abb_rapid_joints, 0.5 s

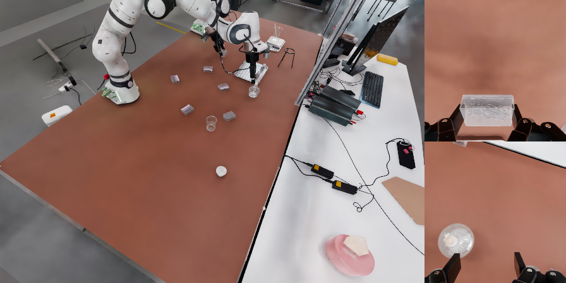R joints 34 40 -1 -83 -22 135 32, 674 -135 156, 34 -10 -93, 23 -95 19, 73. L joints -25 10 -29 -150 76 147 50, 303 224 50, 47 14 -87, -15 98 8, 66. Camera 860 -1152 860, -22 55 -81, 89 46 7
T_ROB_R: MoveAbsJ [34.1,39.9,-0.6,-82.7,-21.9,134.9,32.1], vmax, fine, tool0;
T_ROB_R: g_MoveTo 72.8;
T_ROB_L: MoveAbsJ [-25.2,9.9,-28.5,-150.1,75.7,146.6,50.4], vmax, fine, tool0;
T_ROB_L: g_MoveTo 66.2;

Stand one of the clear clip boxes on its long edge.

T_ROB_R: MoveAbsJ [54.2,30.4,-23.4,-112.0,-51.7,143.6,93.6], vmax, fine, tool0;
T_ROB_R: g_MoveTo 89.8;
T_ROB_L: MoveAbsJ [-19.9,15.9,-32.0,-132.7,31.4,130.6,88.3], vmax, fine, tool0;
T_ROB_L: g_MoveTo 26.5;
